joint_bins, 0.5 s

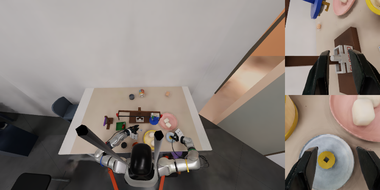R joints -60 -99 97 9 82 -17 43, 281 -275 62, 55 51 -66, 68 -73 0, 52. L joints -31 68 -27 -37 3 10 -26, 298 47 156, 60 -71 -37, -46 7 -88, 25. Camera -71 -6 1077, 63 2 -78, 3 -100 0

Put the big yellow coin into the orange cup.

150 131 139 145 133 83 146 134 128 128 128 128 128 128 128 79
